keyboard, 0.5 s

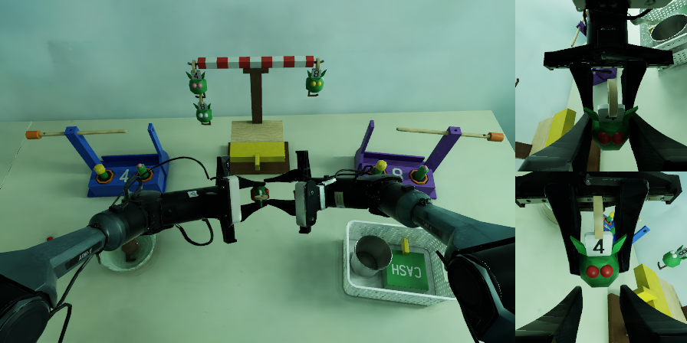R 19 603 360, -89 38 26, -4 -63 78, 38. L -9 582 340, 84 39 37, 6 62 -78, 36. Camera 766, -1 83 56, 100 2 0

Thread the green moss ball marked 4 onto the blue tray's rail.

R> d11 r5 s4 L> x7
